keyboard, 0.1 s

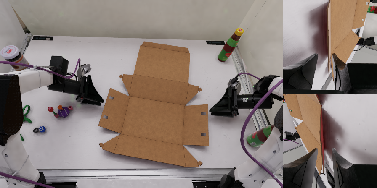R 325 647 308, -82 53 22, 53 85 -7, 29. L -149 646 344, 87 49 8, 50 -86 -7, 32. Camera 702, 3 86 51, 100 -4 0

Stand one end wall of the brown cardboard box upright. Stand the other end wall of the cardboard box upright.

R> x1 L> x1
